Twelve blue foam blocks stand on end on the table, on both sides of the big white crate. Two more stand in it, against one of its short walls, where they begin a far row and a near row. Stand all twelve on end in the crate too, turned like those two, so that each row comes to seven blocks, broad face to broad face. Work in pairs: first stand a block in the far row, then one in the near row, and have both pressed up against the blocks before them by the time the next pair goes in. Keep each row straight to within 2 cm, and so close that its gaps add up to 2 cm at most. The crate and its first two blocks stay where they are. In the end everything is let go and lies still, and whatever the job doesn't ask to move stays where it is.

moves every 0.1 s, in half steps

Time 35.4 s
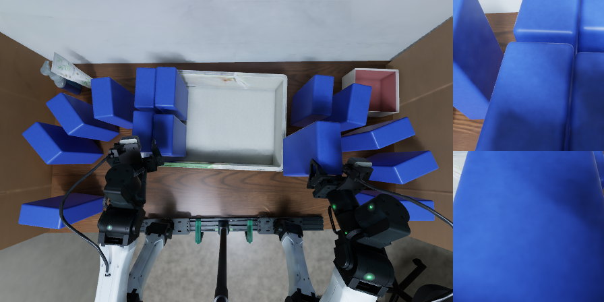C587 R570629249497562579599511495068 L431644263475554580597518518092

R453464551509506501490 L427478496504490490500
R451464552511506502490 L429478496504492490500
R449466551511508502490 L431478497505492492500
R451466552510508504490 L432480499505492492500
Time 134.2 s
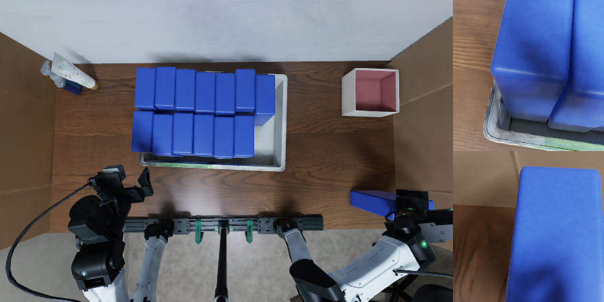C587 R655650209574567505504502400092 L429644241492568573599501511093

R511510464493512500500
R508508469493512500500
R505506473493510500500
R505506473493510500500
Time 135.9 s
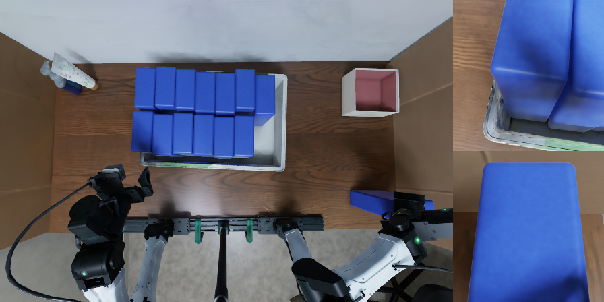C587 R658657205576565498498500400092 L429644241492568573599501511093

R506572502
R503564502
R501556503
R498540503
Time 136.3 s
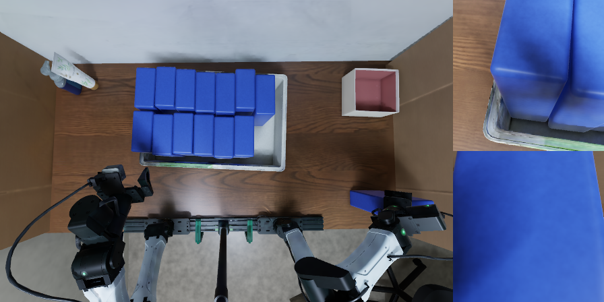C587 R659667204575566498497500400092 L429644241492568573599501511093

R498530503
R500518504499494502488
R500510504499496502488
R498506506499494502493
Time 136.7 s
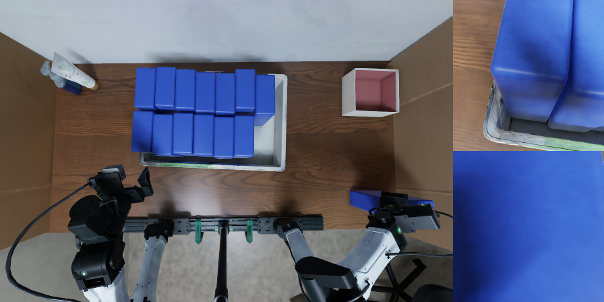C587 R659670204575566497497499400081 L429644241492568573599501511093

R500504507
R500504507
R500504507
R498498506500496500475
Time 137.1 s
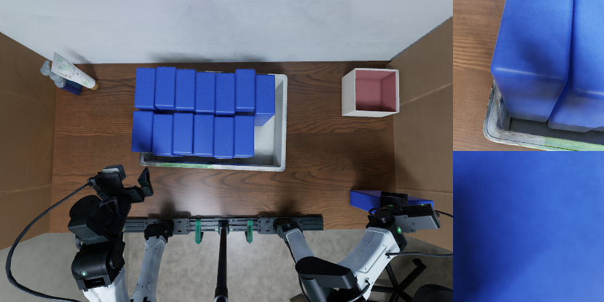C587 R659670204575566498498499400075 L429644241492568573599501511093

R498490506502496501475
R498486503500498500486
R500482504500498500488
R500466504500498500488
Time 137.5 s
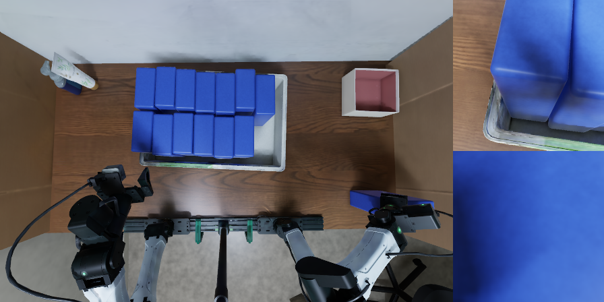C587 R659670204575566498498499400068 L429644241492568573599501511093

R500450504501498498488
R494416510505494496490
R487384518507488493490
R469358530510480488490
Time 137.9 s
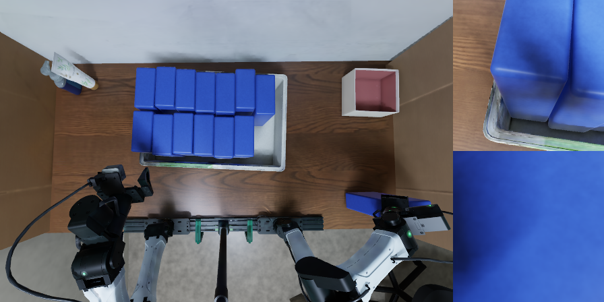C587 R656667204569573497500496400068 L429644241492568573599501511093

R456338543516474479490
R469362537515480476490
R463382543516478479490
R453404544511476486490
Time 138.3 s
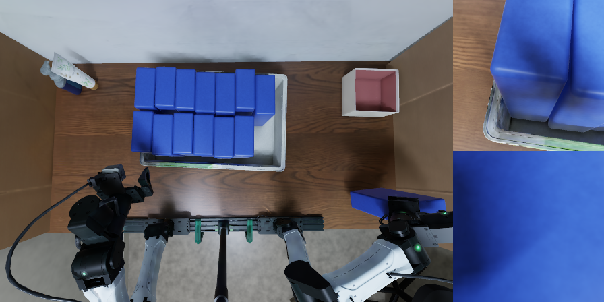C587 R649653208570571507511500401068 L429644241492568573599501511093

R437406548512472489490
R435392551515468484490
R432390552516468482490
R428398549517466485490
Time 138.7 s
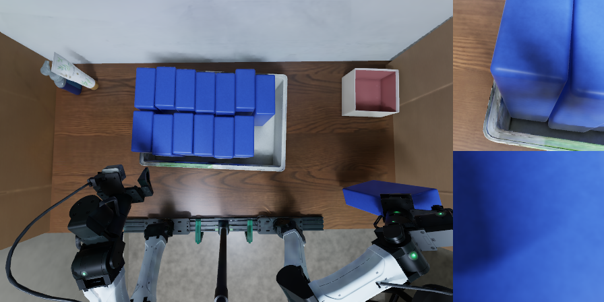C587 R639646214567571519525502403068 L429644241492568573599501511093

R426406550516466486490
R424412549517464487490
R421412550517462487490
R418414547516462489490
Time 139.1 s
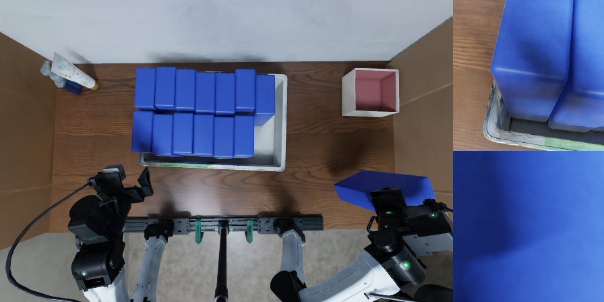C587 R627640220562571533541506409068 L429644241492568573599501511093

R416416546516462489490
R414418545518460490490
R414420543520460491490
R412422541520460491490
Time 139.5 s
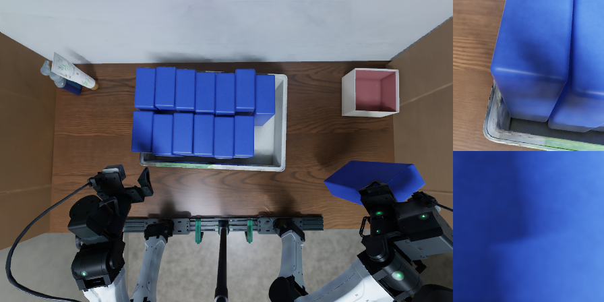C587 R617635226555571544556508417068 L429644241492568573599501511093

R411424540519458493490
R409426539518458495490
R408426537518458495490
R407428535519458496490
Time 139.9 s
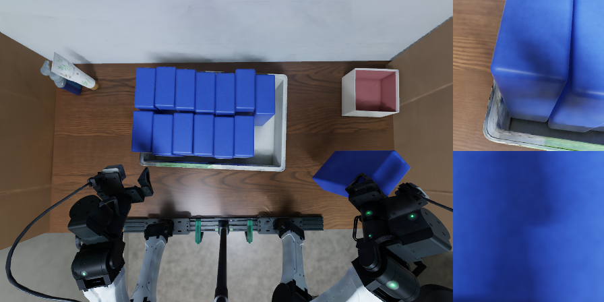C587 R602630233542570558573512433068 L429644241492568573599501511093

R406430533518458497490
R405430530520458498490
R405432530519458500490
R405436530519458500490
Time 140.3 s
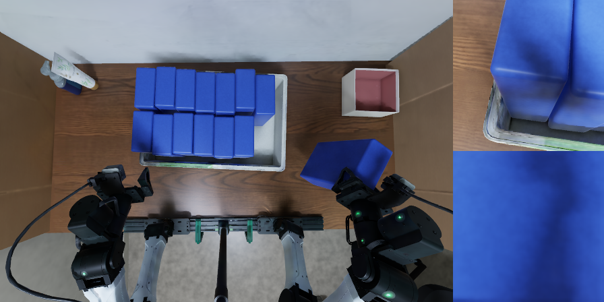C587 R589625239527568568586515451068 L429644241492568573599501511093

R407440531516458501490
R407444531515458502490
R408448529514460504490
R406450528514462504490
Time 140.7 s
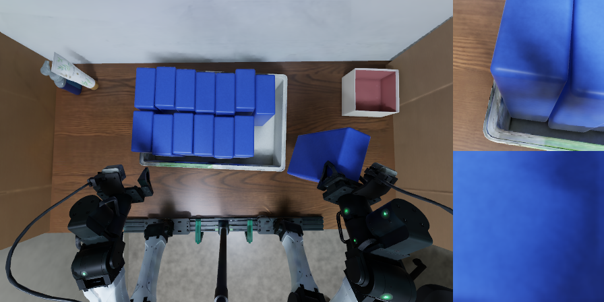C587 R575622245511567574594517471068 L429644241492568573599501511093

R408460529514464504490
R410468530513466506490
R419486534513472506490
R426504534510478506490
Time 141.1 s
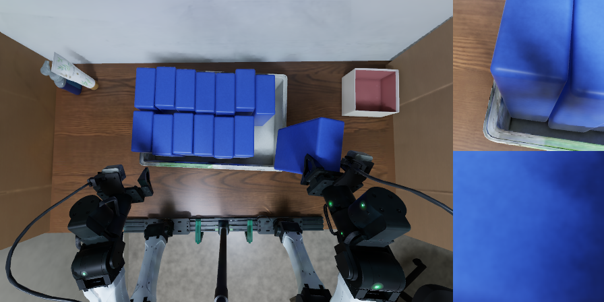C587 R562621251496564577598518489068 L429644241492568573599501511093

R440532531506484506490
R453550529501490506490
R464558522501496506490
R471560520502498504490
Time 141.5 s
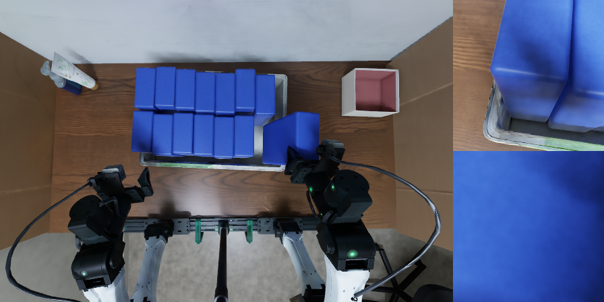C587 R554633258489565575598520497068 L429644241492568573599501511093

R477560509502500501490
R480556502
R482548495506500502490
R485538493506500502490
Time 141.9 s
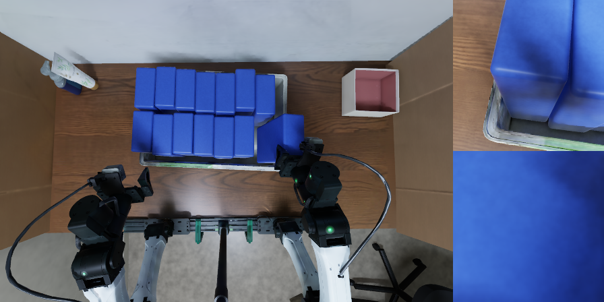C587 R552648260489568573598518498068 L429644241492568573599501511093

R487526494508500503490
R489516495508500503490
R490500496510500504490
R490494496510500504490
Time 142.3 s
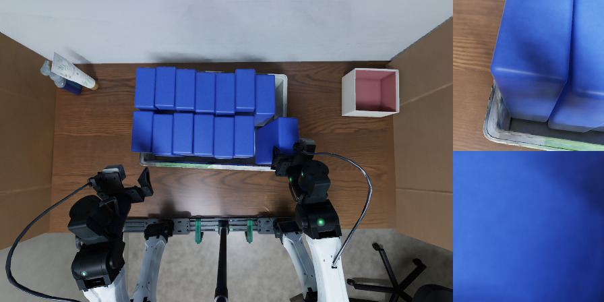C587 R551656259489569572598518498068 L429644241492568573599501511093

R489490498511500502490
R489490495511500502490
R490490496511500502490
R490486496510500504490
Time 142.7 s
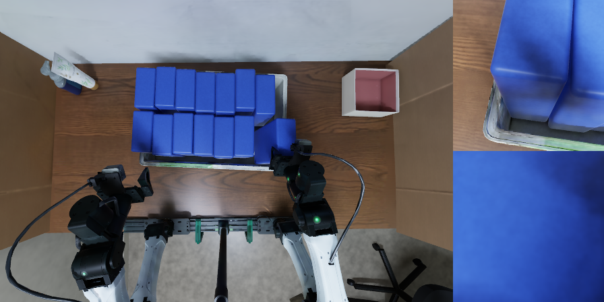C587 R551659259489569572598518499068 L429644241492568573599501511093

R492484497510500504490
R489484498511498502490
R489482498511498502490
R489476498511498502490
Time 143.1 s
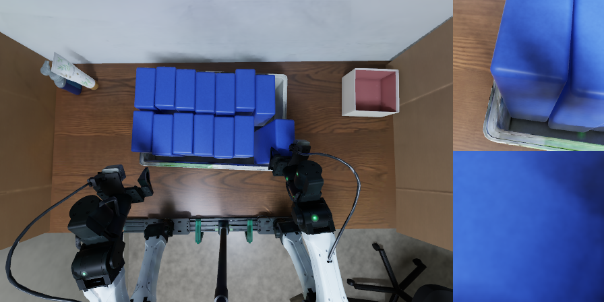C587 R551662259489569571598518499068 L429644241492568573599501511093

R489472498511500502490
R491468499512500503490
R491470499512500503490
R496474500510500504490
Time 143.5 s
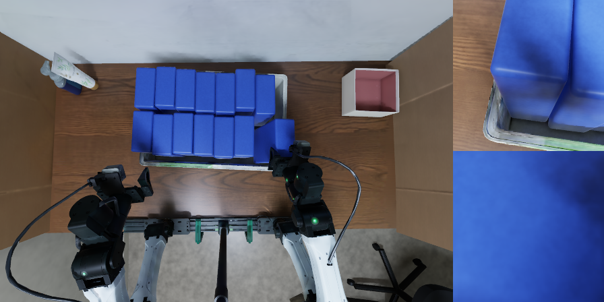C587 R550659259488566574598518500068 L429644241492568573599501511093

R496488500
R497496501
hold
hold
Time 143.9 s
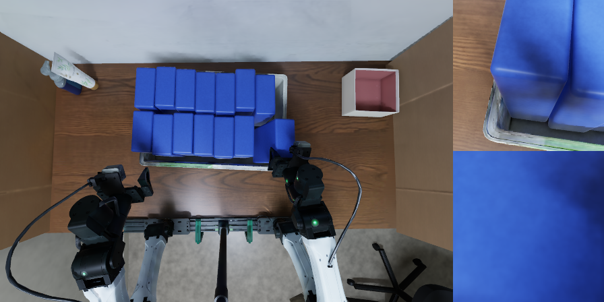C587 R549658259487566574598519500068 L429644241492568573599501511093

hold
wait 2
R493502507
R485508512
R476518516
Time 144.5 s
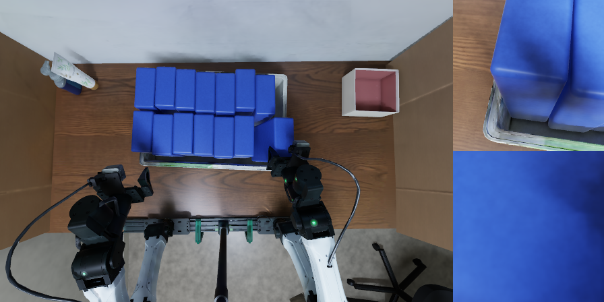C587 R547657260486563576598520502068 L429644241492568573599501511093

R472534518
R474546514494504498490
R475550510493504500490
R477550502492502502490
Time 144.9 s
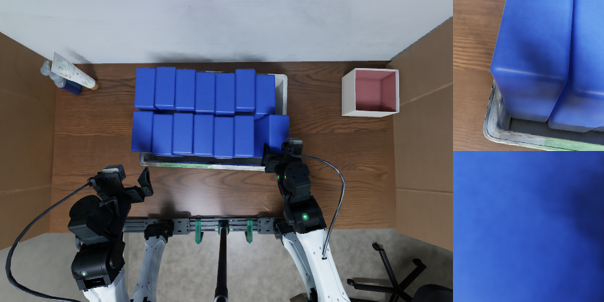C587 R544660263490562578599517500068 L429644241492568573599501511093

R478548501491500504490
R481546500491498504490
R482546498490498505490
R488540497490496505490
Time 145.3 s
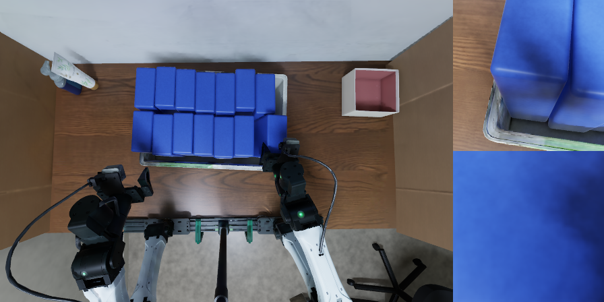C587 R544662263491561578599516499068 L429644241492568573599501511093

R493536496489496507490
R492532495489496507490
R492530495490496505490
R489530495490496505490
R492528495490496505490
R492528495490496505490
R492528495490496505490
R492528495490496505490
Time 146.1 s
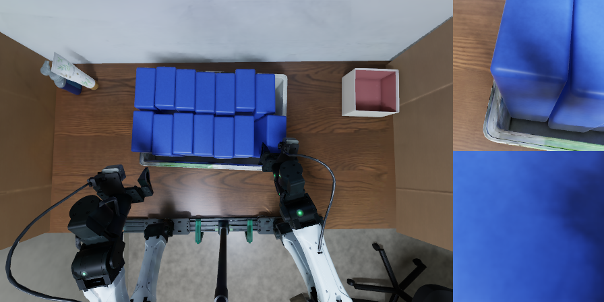C587 R544664263491562578599516498068 L429644241492568573599501511093

R490522496491496506490
R490510496494496506514
R490504496497496505510
R495496497498496503506
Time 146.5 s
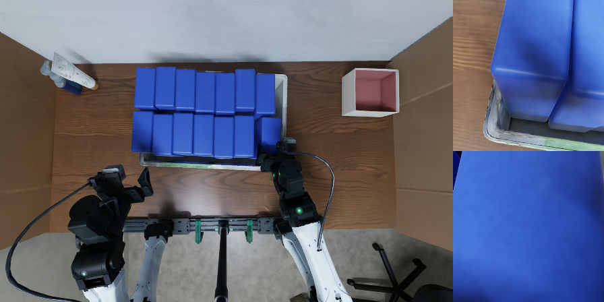C587 R541666263486565575598521501078 L429644241492568573599501511093

R507492500
R515480502503504492500
R517466506505506489500
R520444510507508488500
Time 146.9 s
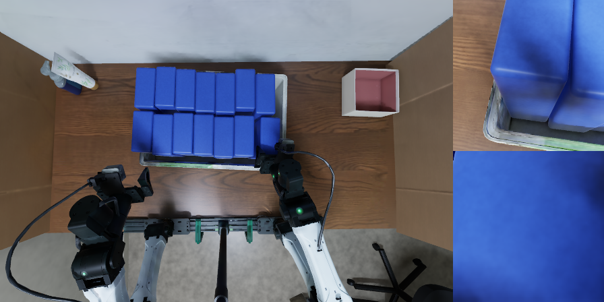C587 R540668261482568572597523502078 L429644241492568573599501511093

R521422516512508489500
R520412517514508490500
R520414517514508490500
R521408516512508489500
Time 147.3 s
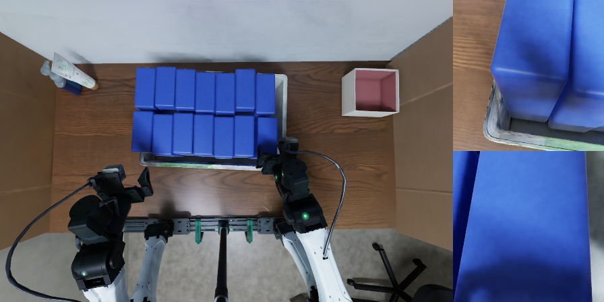C587 R540660261482568572597523502078 L429644241492568573599501511093

R523402512512508489500
R546412498512508484500
R566428482510510480500
R584446468509510475511
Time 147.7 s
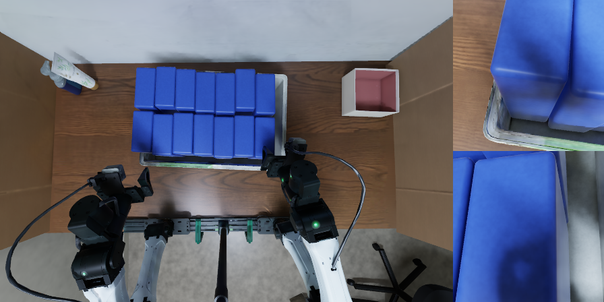C587 R544651258485570570598522499080 L429644241492568573599501511093

R587444463513508473511
R588446461514506471510
R584454461512504470505
R564460474512502474500
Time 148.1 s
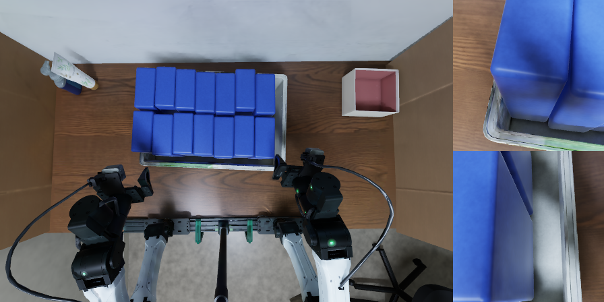C587 R555648251492570571599516495092 L429644241492568573599501511093

R555466476510502473500
R554472475507502474500
R557474474506504475500
R546474480507504478500
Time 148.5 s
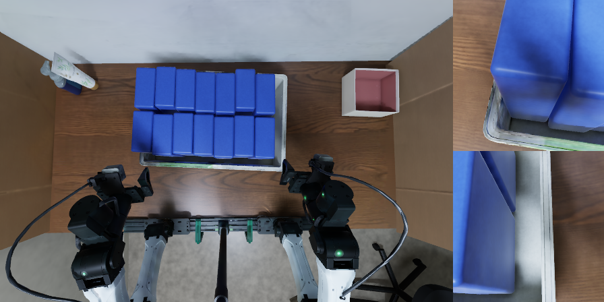C587 R560647247495570571599512495092 L429644241492568573599501511093

R541478484505502477500
R540480482505504477500
R541478484505504477500
R540478482504504479500
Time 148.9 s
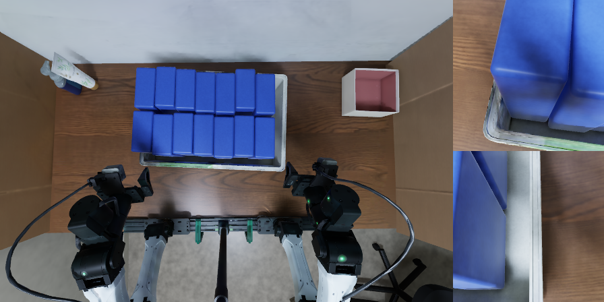C587 R563646245498570571599509494092 L429644241492568573599501511093

R537480486504504479500
R535480486506504480500
R535478486506504480500
R532480487505504482500
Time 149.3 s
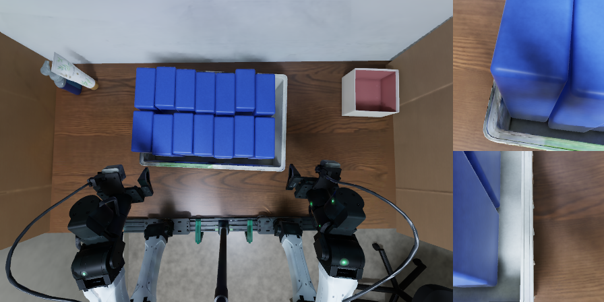C587 R565646244499570571600508494092 L429644241492568573599501511093

R530484490503504481500
R526484493503504483500
R526482493503504483500
R526484493503504483500
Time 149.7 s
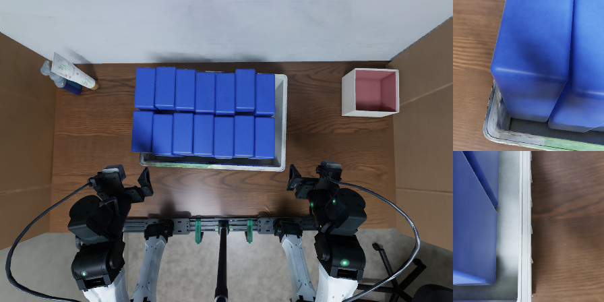C587 R566646243499570571600507494092 L429644241492568573599501511093

R525482494503504483500
R522482495505504484500
R518484497503504488500
R514486500504504490500
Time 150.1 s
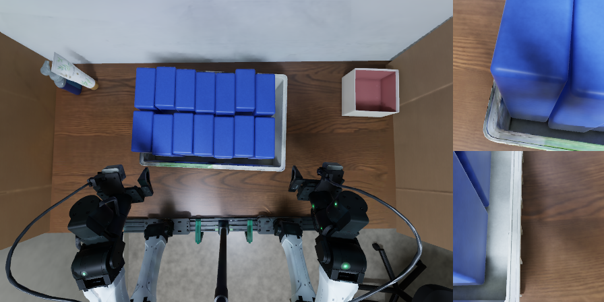C587 R567645243503569572600502494092 L429644241492568573599501511093

R509492501503504495500
R504496500
hold
hold
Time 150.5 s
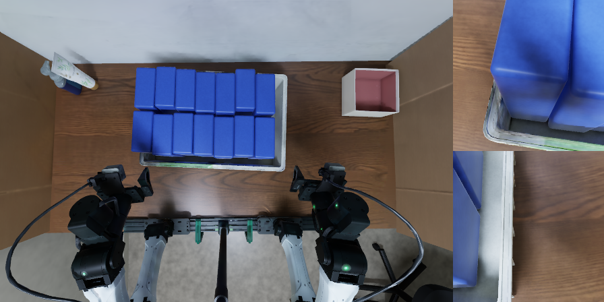C587 R569644242506569572600500493092 L429644241492568573599501511093

hold
hold
hold
hold
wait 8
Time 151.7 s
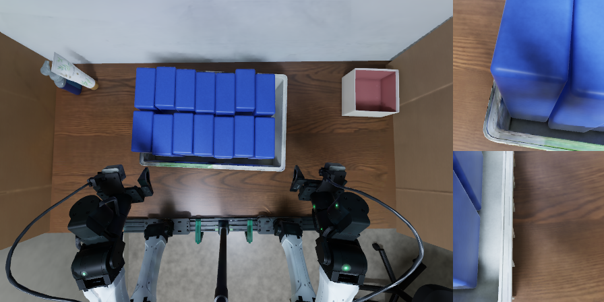C587 R569644242506569572600500492092 L429644241492568573599501511093

hold
hold
hold
hold
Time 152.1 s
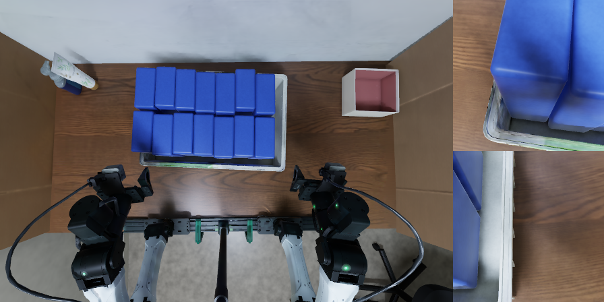C587 R569644242506569572600500492092 L429644241492568573599501511093

done
